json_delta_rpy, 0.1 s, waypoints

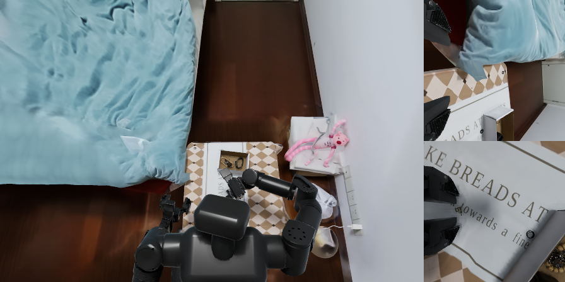R 281 -76 36, 0 0 -100, 50 -87 0, 24. L 265 225 147, 81 -12 -58, -15 -99 0, 82. Camera 5 27 1445, 41 2 -91, 2 -100 -1

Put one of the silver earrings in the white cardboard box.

{"right": {"position": {"x": -2.0, "y": -1.2, "z": -8.1}, "rotation": {"roll": 0.3, "pitch": -0.2, "yaw": -0.1}, "grip": 0.31}}
